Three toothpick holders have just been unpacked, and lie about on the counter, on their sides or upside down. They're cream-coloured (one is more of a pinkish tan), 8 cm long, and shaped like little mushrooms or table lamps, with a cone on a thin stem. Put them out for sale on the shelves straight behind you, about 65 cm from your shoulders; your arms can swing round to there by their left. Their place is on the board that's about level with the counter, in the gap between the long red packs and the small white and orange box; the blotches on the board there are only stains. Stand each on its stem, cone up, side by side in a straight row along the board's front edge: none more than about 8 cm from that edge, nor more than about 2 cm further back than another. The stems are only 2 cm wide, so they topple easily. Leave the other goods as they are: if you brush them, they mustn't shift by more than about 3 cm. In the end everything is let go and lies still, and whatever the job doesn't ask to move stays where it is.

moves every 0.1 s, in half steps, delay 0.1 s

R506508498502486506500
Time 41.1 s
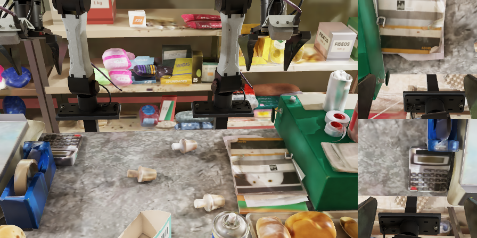C535 R417600432505590457400502494087 L552599439503589454400501495087

R512514497503470512500
R531532492508446519500
R546546489513426523500
R557560484516414528495
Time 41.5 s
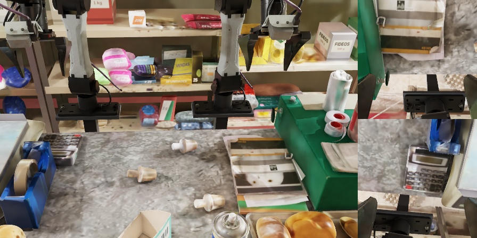C535 R420602431507591460402499479087 L552599439503589454400501495087

R560566482514408529495
R563572483514406529495
R564572482513406527500
R569574478510408527500
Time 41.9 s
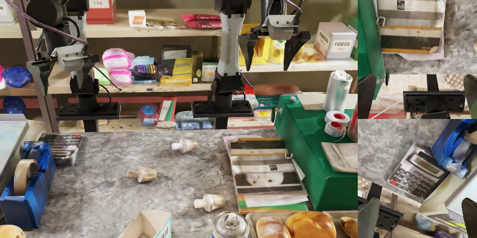C535 R432612430512596473423492437082 L552599439503589454400501495087

R574578478512408526500
R581584481511408524494
R585588480511410524494
R591596481511414521495
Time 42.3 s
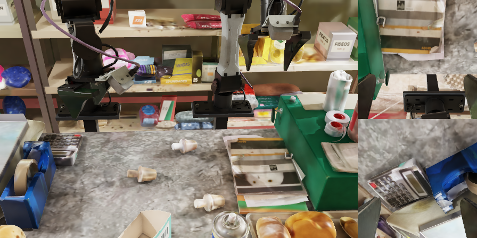C535 R446624427511598486461491408078 L552599439503589454400501495087

R598600481510420519500
R601604482509432518500
R603606485510442515500
R595602488509460513500
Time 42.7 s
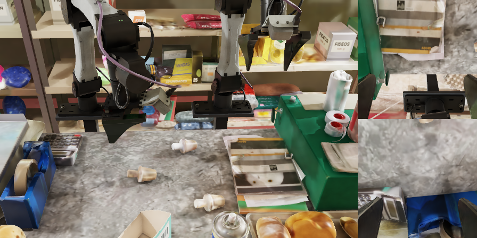C535 R463640424507600496501496400075 L552599439503589454400501495087

R587594491507472510500
R564564492503484508500
R547538491501490504500
R525512491
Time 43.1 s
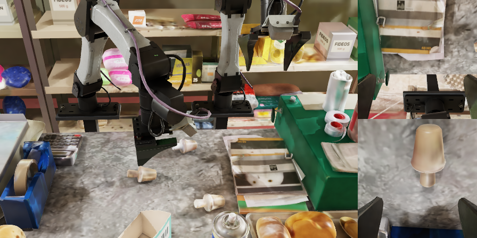C535 R476656424502600502516502401075 L552599439503589454400501495087

R512502492
R503498498
hold
hold
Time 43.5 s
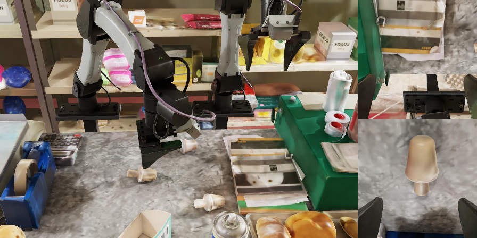C535 R478656423503600501517501402075 L552599439503589454400501495087

hold
hold
R497502507
R496502508
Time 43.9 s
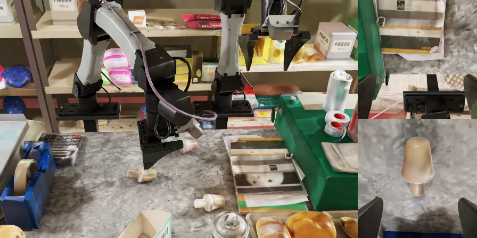C535 R479656422503600500518500402075 L552599439503589454400501495087

R494500506
R494500506
R494500506
R494500506
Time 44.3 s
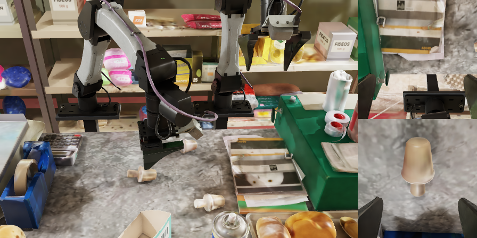C535 R479656423502600500518500402075 L552599439503589454400501495087

R496500505
R498500504
hold
hold
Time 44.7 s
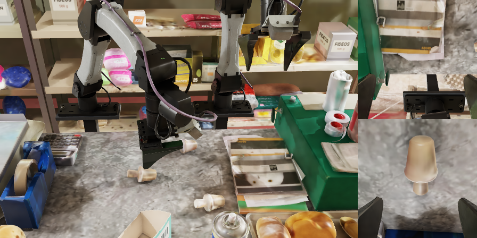C535 R479656423501600501518501402075 L552599439503589454400501495087

hold
R500510493497500499500
R499522484495500496500
R493542483495500496500
R490564481495500496500
R490574485
R491572482495500496500
R494560480495500496500
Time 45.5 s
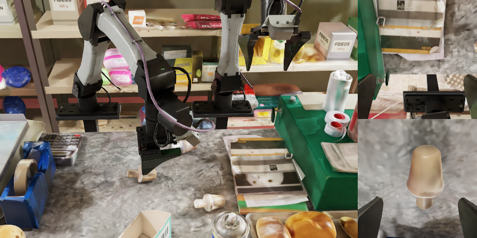C535 R477664424500600503518503402075 L552599439503589454400501495087

R495550482
R495538484496498498500
R493532490
R492524488
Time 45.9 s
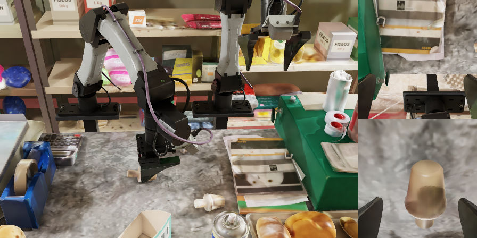C535 R477669424500600503517503402075 L552599439503589454400501495087

R492520488
R493516490
R493516490
R493516490
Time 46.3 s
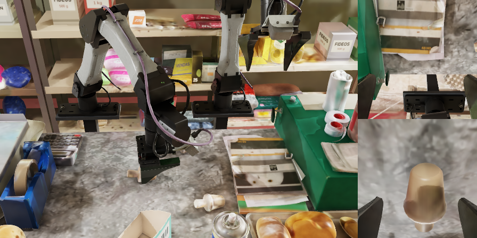C535 R477670424500600503518503402075 L552599439503589454400501495087

R493516490
R493512490
R497508492
R499504496
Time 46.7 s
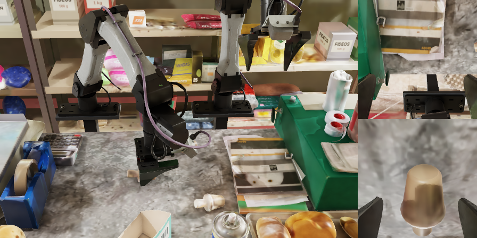C535 R476672423500600502518502402075 L552599439503589454400501495087

hold
hold
hold
hold
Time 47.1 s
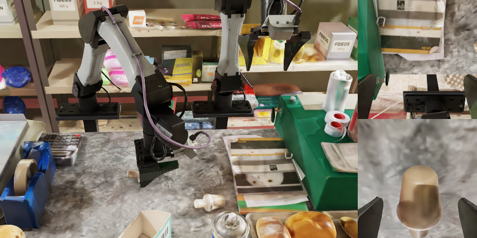C535 R476672422501600501519501402075 L552599439503589454400501495087

R499500503503502501460
R499500503503502501460
R499500503503502501471
R499498503502502499488
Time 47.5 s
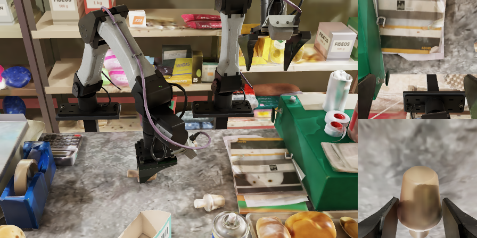C535 R476672422501600501519501402043 L552599439503589454400501495087

R501498502502502499488
R499498503502502499488
R492482510505502504490
R486464519509502506490
R486422530506504506490
R494382538502508503490
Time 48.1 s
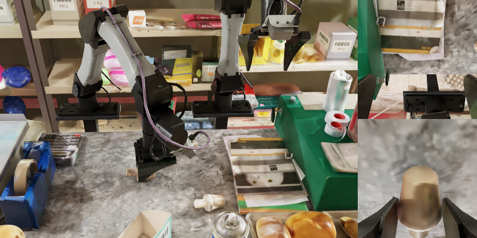C535 R475671424499600503518504402043 L552599439503589454400501495087

R510356563491512494490
R524334587482514483490
R536344625475512473490
R535374652477510469490
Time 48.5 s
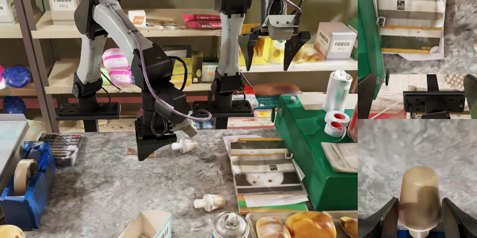C535 R477654431503600499515499401043 L552599439503589454400501495087

R529408668484510468490
R532424666486508461490
R535430663487502451490
R539430658490498442490
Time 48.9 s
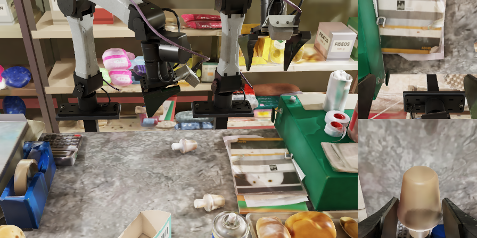C535 R481641458516598492517489402043 L552599439503589454400501495087

R541430657496492436490
R544432658503488431490
R542434662512480427490
R539434666520474425490
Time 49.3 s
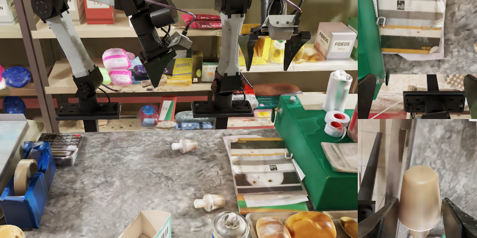C535 R483633486540591494525483405043 L552599439503589454400501495087

R536432668530466425490
R535428673535462426490
R532426680544458428490
R529422689551454428490
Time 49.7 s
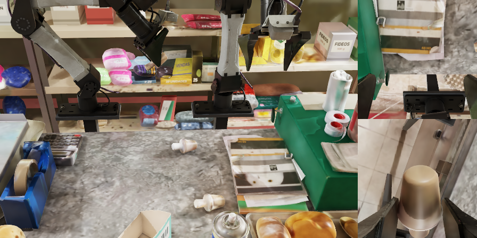C535 R483629513561577517544484412043 L552599439503589454400501495087

R524416690559456433490
R522408694566456433490
R517398697572458438490
R509390700579458441490
